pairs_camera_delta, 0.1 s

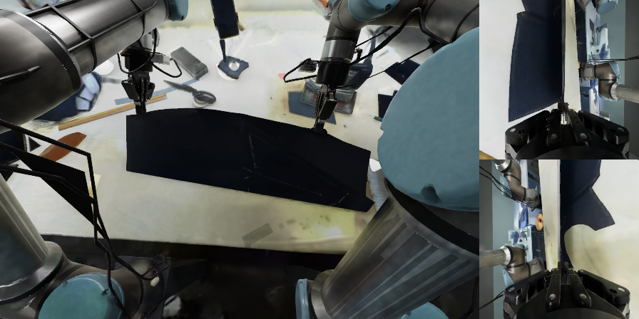R 226 -92 573, -12 93 34, 16 -32 93, 9. L -316 -160 638, -13 93 33, -16 31 -94, 9. Camera 650, -3 -41 -91

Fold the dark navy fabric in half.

R: position x=+1 y=-3 z=+3 rotation rx=-0.8 ry=+0.0 rz=-0.1 grip=-9 | L: position x=+1 y=-1 z=+3 rotation rx=-0.9 ry=+0.1 rz=+0.0 grip=-9
